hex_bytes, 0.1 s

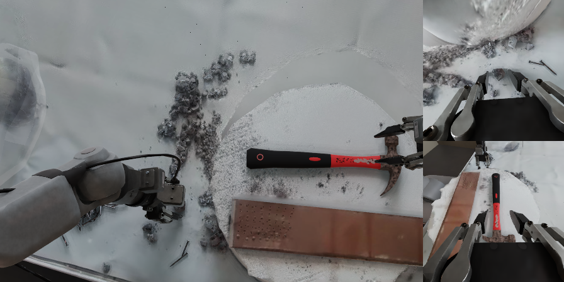R 319 1080 297, -71 71 3, 4 0 100, 49. L -70 1276 222, 42 91 -2, -4 0 -100, 44. Camera 1288, 0 96 28, 100 0 0

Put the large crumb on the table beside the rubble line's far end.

80480480180080080080E8008008008008008009FF
